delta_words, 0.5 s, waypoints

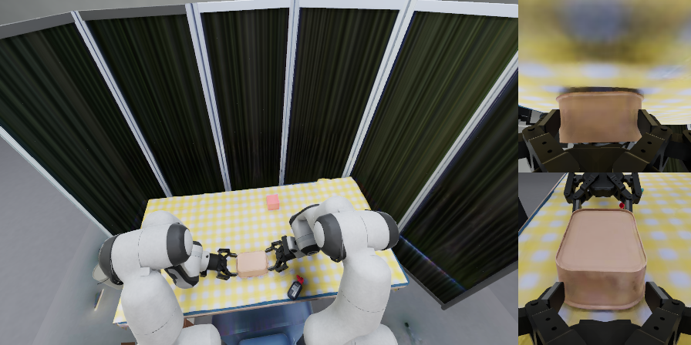R 12 1098 442, -85 52 -11, -11 2 99, 85. L -148 1102 420, 85 52 7, -9 2 100, 85. Camera 1138, -2 72 70, 100 3 0

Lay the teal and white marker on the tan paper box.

R right 80 up 65 away 15 tipaway 13 ccw 6 tipright 8 open 1 L left 80 up 70 away 10 tipaway 6 cw 4 tipleft 15 close 40
